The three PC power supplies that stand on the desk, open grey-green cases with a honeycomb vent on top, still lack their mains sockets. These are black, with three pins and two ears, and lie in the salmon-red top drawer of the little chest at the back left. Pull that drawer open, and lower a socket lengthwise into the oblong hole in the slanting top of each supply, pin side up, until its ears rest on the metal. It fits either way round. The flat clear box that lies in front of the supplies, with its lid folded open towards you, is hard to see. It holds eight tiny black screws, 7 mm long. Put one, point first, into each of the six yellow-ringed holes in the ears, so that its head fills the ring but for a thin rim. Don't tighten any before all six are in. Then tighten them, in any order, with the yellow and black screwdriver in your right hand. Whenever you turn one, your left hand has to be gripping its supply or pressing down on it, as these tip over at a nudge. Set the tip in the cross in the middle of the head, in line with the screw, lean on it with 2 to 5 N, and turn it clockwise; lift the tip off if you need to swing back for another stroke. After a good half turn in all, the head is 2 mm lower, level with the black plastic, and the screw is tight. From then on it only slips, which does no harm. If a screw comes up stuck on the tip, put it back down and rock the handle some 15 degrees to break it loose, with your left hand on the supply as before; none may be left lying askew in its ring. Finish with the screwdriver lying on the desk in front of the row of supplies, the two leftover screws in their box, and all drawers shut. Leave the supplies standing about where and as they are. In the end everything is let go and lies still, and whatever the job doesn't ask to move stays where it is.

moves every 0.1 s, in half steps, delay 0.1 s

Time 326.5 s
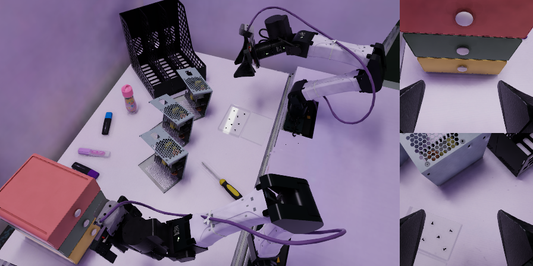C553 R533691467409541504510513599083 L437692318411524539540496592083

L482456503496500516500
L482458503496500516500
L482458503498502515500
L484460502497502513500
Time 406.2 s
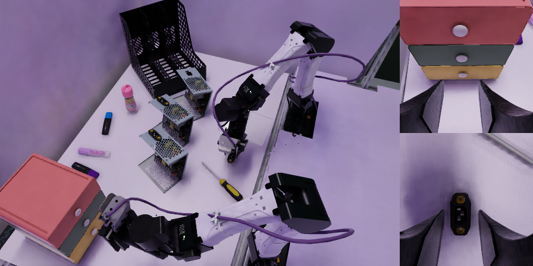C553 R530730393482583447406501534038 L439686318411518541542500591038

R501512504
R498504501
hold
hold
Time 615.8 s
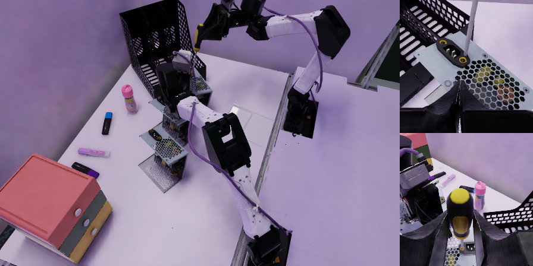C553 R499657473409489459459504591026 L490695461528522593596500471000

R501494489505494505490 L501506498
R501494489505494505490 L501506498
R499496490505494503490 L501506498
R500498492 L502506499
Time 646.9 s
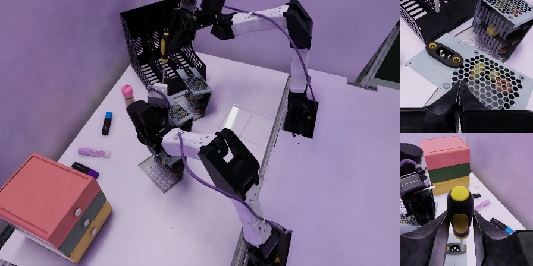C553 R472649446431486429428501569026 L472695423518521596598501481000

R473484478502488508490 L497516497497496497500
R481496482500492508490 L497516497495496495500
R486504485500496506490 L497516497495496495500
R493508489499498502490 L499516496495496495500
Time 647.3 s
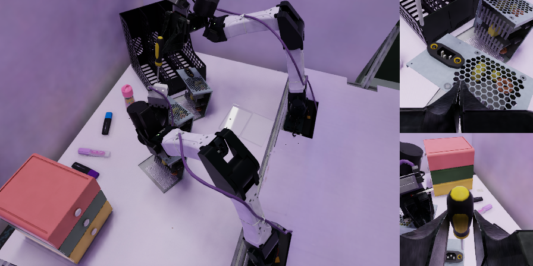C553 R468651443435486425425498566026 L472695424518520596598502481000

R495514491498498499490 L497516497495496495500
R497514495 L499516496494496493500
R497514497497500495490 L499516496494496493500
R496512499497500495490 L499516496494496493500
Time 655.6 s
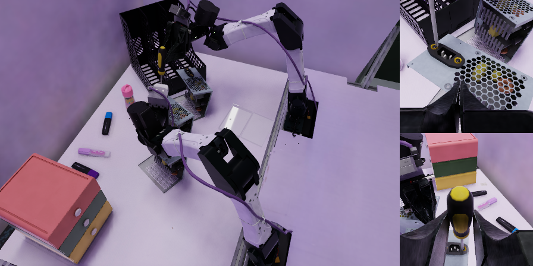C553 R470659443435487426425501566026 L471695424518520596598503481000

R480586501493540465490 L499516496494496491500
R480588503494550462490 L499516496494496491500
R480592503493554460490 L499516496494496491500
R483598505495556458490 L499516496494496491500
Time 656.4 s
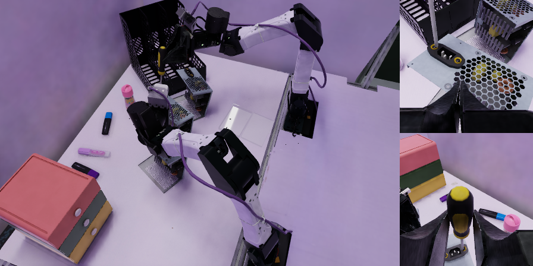C553 R469659444409488459458511590026 L471695424518520596598503481000

R494614510498558453490 L499516496494496491500
R499614511500556452490 L499516496494496491500
R499610511498556453490 L499516496492496492500
R501606510498556455490 L499516496494496491500
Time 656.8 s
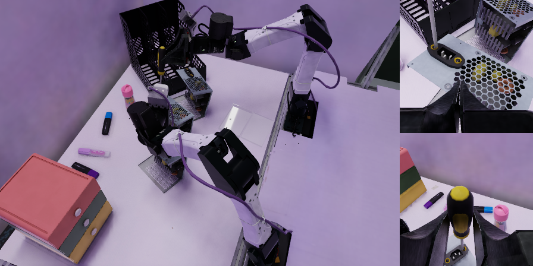C553 R469659444401492487486516598026 L471695424518520596598503482000

R503608510500556454490 L499516496494496491500
R501610510500556452490 L499516496494496491500
R501606510502556454490 L499516496494496491500
R503600510502554454490 L499516496492496492500
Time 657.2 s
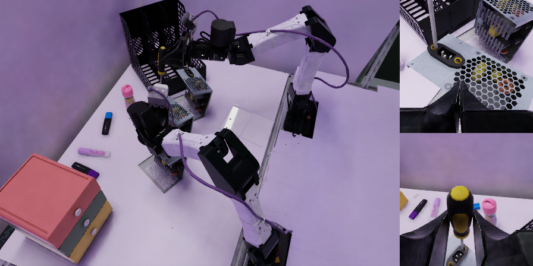C553 R469659444401496512511520597026 L471695424518520596598503482000

R503598510505554455490 L499516496494496491500
R505596509505554457490 L499516496494496491500
R506592507505554457490 L499516496494496491500
R507588504506552459490 L499516496492496492500
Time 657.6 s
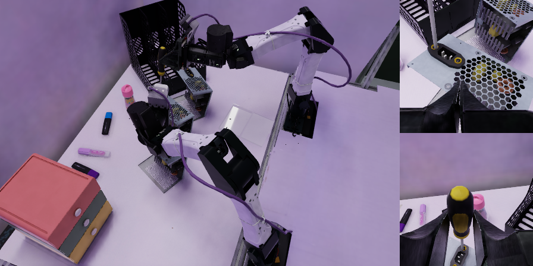C553 R469659445405501532532522592026 L471695424518520596598503482000

R507582502506552459490 L499516496494496491500
R507578502506550461490 L499516496494496491500
R503574497507542463490 L499518496492496492500
R503570495508534467490 L499516496492496492500
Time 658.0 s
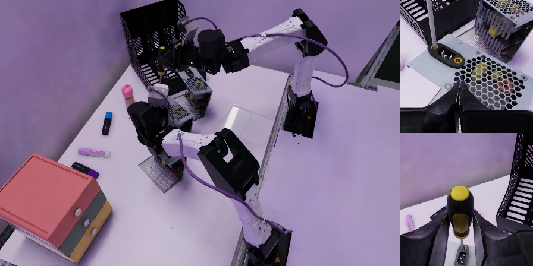C553 R469659445417507556556523580026 L471695424518520596598503482000

R503544497504522478490 L499518496494496491500
R503520497503514489490 L499518496494496491500
R511492501501508498490 L499516496494496491500
R518462504499506504490 L499516496494496491500
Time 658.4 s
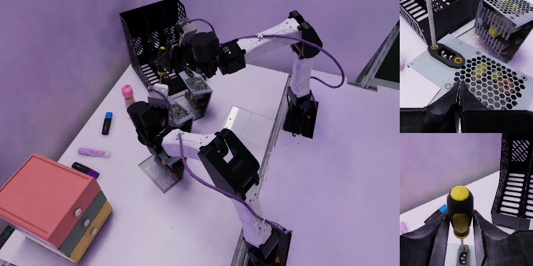C553 R469659445422508562562524575026 L471695424518520596598503482000

R526446505498506509490 L499516496492496492500
R536428509495504514490 L499516496492496492500
R535430507497504513490 L499516496492496492500
R528440505497504513490 L499516496494496491500
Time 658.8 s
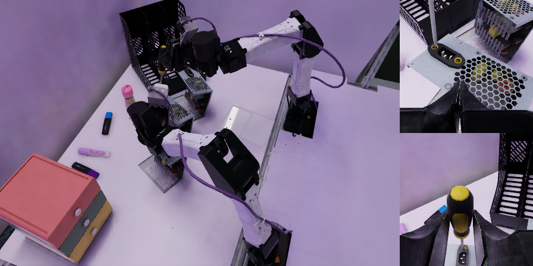C553 R471657446423508563562525574026 L471695424518520596598503482000

R519462501498504509490 L499516496494496491500
R510484497 L499516496494496491500
R500500500500500500490 L499516496492496492500
L499514496492496492500
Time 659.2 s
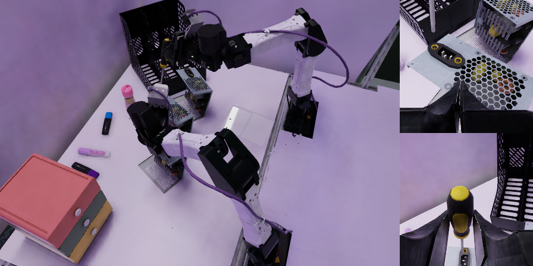C553 R473653447423505563562528573026 L471695424518520596598503482000

L499514496494496491500
L499514496494496491500
L499514496494496491500
L499514496492496492500
L499514496492496492500
L499514496494496491500
L499512496494496491500
L499514496494496491500
L499512496492496492500
L499512496494496491500
R478486473512470499490 L499512496494496491500
R456472444523438500490 L499512496492496492500
R461464434530404511490 L499512496492496492500
R481454437531384523490 L499512496494496491500
R508452452527376530490 L499512496494496491500
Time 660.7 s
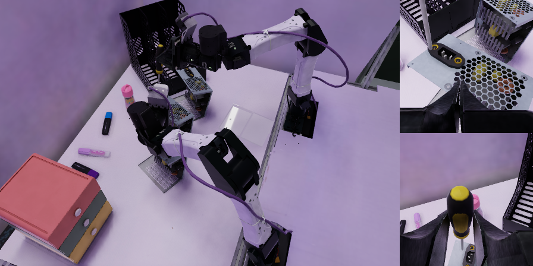C553 R468657440407505536536520591026 L471695424518520596598503482000

R523438454522374537490 L499512496492496492500
R527438447521370540490 L499512496494496491500
R534454441524366537490 L499510496494496491500
R539468444526366534490 L499510496492496492500
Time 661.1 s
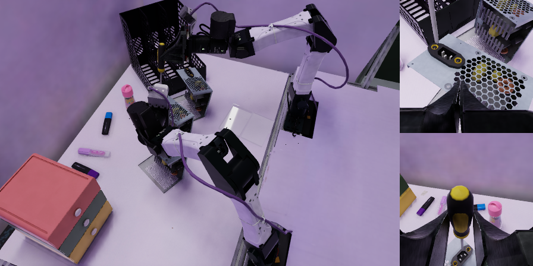C553 R470654442401493485485517597026 L471695424518520596598503482000

R543480451527366532490 L499510496494496491500
R527500468528376526490 L499510496492496492500
R513502486527386524490 L499510496494496491500
R501492496518426522490 L499510496494496491500
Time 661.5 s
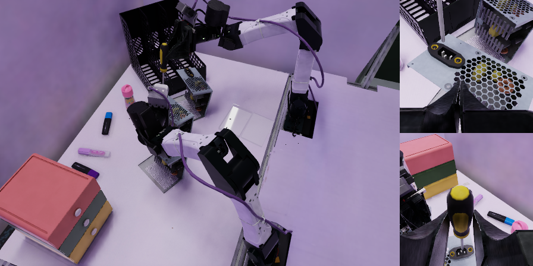C553 R471655442420488441440508580026 L471695424518520596598503482000

R496490501511466518490 L499510496494496491500
R503496495505488511490 L499510496492496492500
R500496494502496508490 L499510496492496492500
R497502495 L499510496494496491500
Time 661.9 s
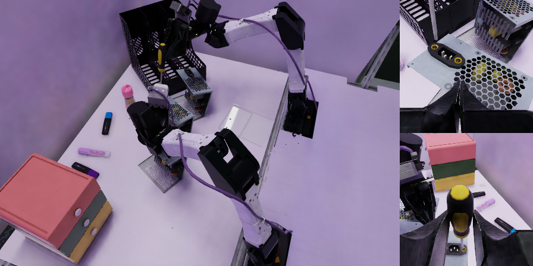C553 R470656444434486426425500566026 L471695424518520596598503482000

R495508497 L499508496494496493500
R495510497 L499508496494496493500
R495512497 L499508496494496491500
R493514498 L499510496492496492500
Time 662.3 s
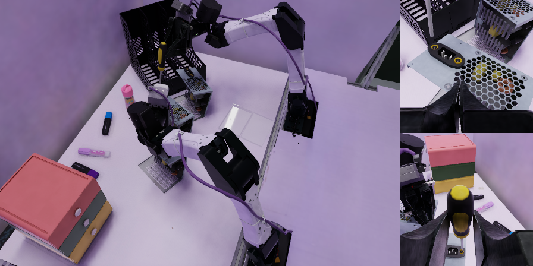C553 R471655444435485426425498566026 L471695424518520596598503482000

R493516498 L499508496492496492500
R493516498 L499508496494496491500
R495514497 L499508496494496493500
R497510497 L499506496494496493500
R499504496 L499508496492496492500
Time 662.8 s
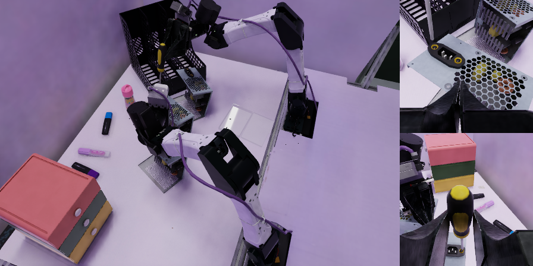C553 R470657444435485426425500566026 L471695424518520596598503482000

L499508496492496492500
L499508496494496491500
L499506496494496493500
L499506496494496493500
R495512503499500496490 L499508496492496492500
R488528503498500494490 L499506496492496492500
R486558502497502482490 L499506496494496491500
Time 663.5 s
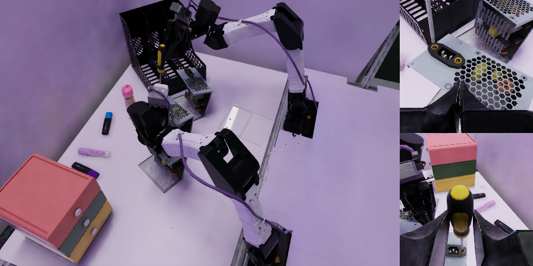C553 R470658444435486425425500566026 L471695424518520596598503482000

R485582498495504472490 L499504496494496493500
R489572497495514472490 L499506496494496493500
R487574497494524471490 L499506496494496491500
R488578501495538466490 L499506496494498491500
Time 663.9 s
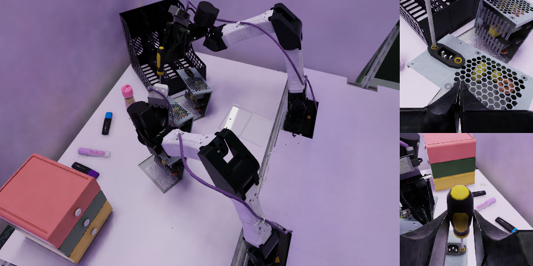C553 R469660444433486427426502567026 L471695424518520596598503482000

R488580503496548464490 L499506496494498491500
R489584505495554460490 L499506496494496491500
R491588506497556457490 L499506496492496492500
R494592510496558455490 L499506496494496491500
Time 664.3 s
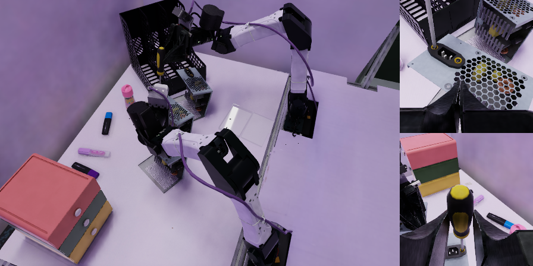C553 R469660444419486443441506581026 L471695424518520596598503482000

R496596509498558455490 L499506496494496491500
R499602511498558455490 L499504496494498493500
R501604512498556453490 L499504496494498491500
R506604513498556453490 L499504496494498491500
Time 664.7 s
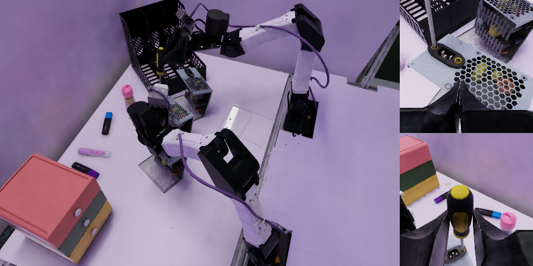C553 R468660444407489466465511593026 L471695424518520596598503482000

R506606515498556453490 L499504496494496491500
R510600514498556455490 L499504496494496493500
R510594514499556457490 L499504496494496493500
R512596513499554457490 L499504496494498491500
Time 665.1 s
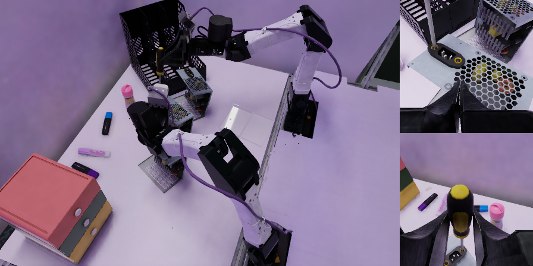C553 R468660444400493494493516598026 L471695424518520596598503482000

R512598513500554454490 L499504496494496491500
R512592513501554456490 L499504496494496491500
R512588513501554456490 L499504496494496491500
R511584511501554458490 L499504496492498492500
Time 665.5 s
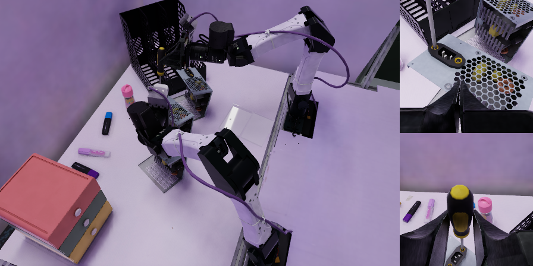C553 R469660444401497516515519597026 L471695424518520596598503482000

R511580511502552460490 L499504496494498491500
R513576511504552462490 L499502496494496493500
R515574508504552462490 L499502496494498493500
R514570507504550462490 L499504496494498493500
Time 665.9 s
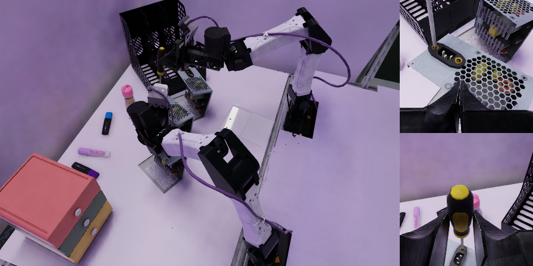C553 R469660445408502539539521590026 L471695424517520596598502482000

R514564505505548464490 L499504496494498493500
R511560501504540468490 L499504496494498493500
R510556497504532470490 L499504496494498493500
R510530499503520481490 L499504496494498493500
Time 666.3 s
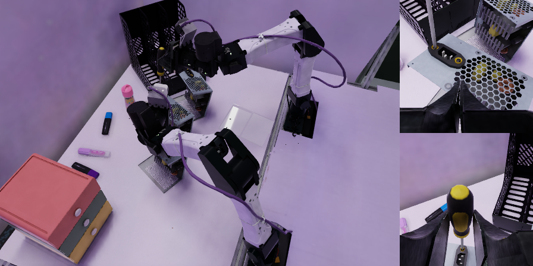C553 R469660445420507560560521577026 L471695424517520596598502482000

R509506502501512489490 L499506496494498493500
R518476506498506499490 L499506496494498493500
R522448506498504507490 L499506496494498493500
R531430508497502511490 L499504496494498493500
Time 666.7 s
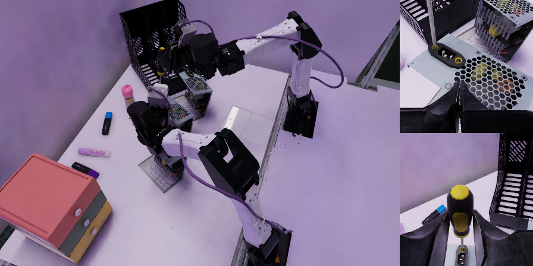C553 R469660445423508564564522574026 L471695424517520596598502482000

R540412512496502516490 L499504496494498493500
R540414510496502516490 L499504496494498493500
R534424512496502516490 L499504496494498493500
R526442512497504513490 L499504496494498493500
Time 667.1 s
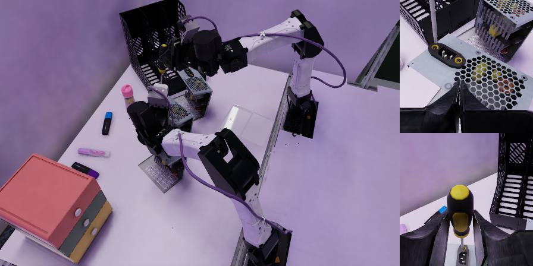C553 R471656445423507563563525574026 L471695424517520596598502482000

R519462509498504509490 L499504496494498493500
R500500500500500500490 L499504496494498493500
L499504496494498493500
L499504496494498493500
L499504496494498493500
L499504496494498493500
L501504496494498493500
L499502496494498493500
L499502496494498493500
L499502496494498493500
L499502496494498493500
L499502496494498493500
L499502496494498493500
R479486477508468500490 L499502496494498493500
R458474453515436500490 L499502496494498493500
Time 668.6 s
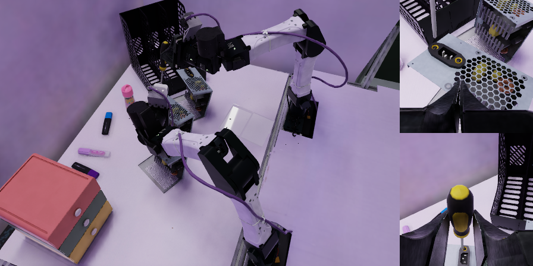C553 R472654445422506563562526574026 L471695424517520596598502482000

R464464443522404511490 L499502496494498493500
R484446448525384524490 L499502496494498493500
R513438463523378533490 L499502496494498493500
R529426461523374539490 L499502496494498493500
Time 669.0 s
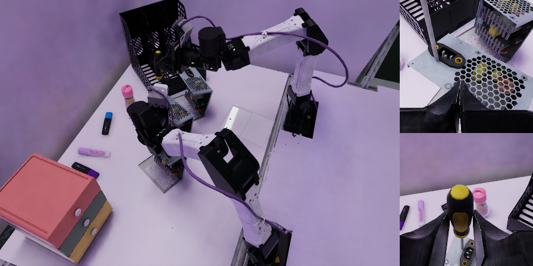C553 R467659440404506529530520593026 L471695424517520596598502482000

R536434457525372539490 L499502496494498493500
R542448456526370536490 L499502496494498493500
R547456458526370534490 L499500496494498493500
R552464461526370534490 L499500496494498493500
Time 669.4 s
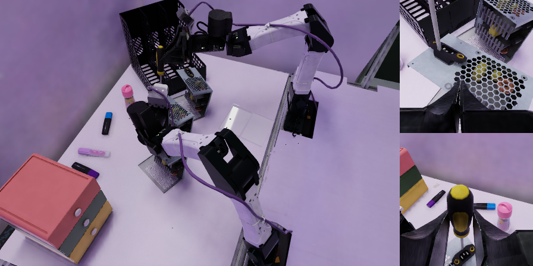C553 R470655442405493471470516594026 L471695424517520596598502482000

R534480474527378532490 L499500496494498493500
R522480488527386530490 L499500496494498493500
R508472498520428528490 L499500496494498493500
R503470505513466524490 L499502498494498493500
